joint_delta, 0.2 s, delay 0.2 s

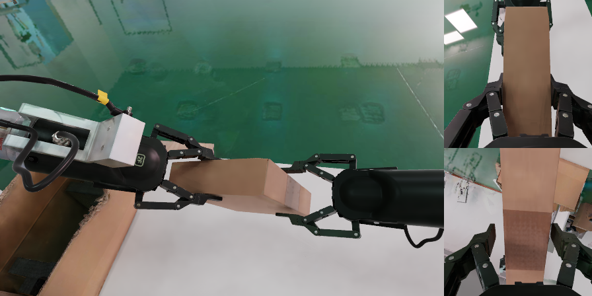R joints 98 -48 -77 55 -33 -72 157, 436 26 339, 7 92 -38, -94 -6 -34, 71. L joints -133 21 110 -76 25 70 15, 404 125 400, 25 -82 -52, -94 -7 -34, 51. Camera 229 39 700, 61 24 -76, 25 -96 -11

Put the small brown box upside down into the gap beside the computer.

R503504501493501488497524 L462451500548520562487459
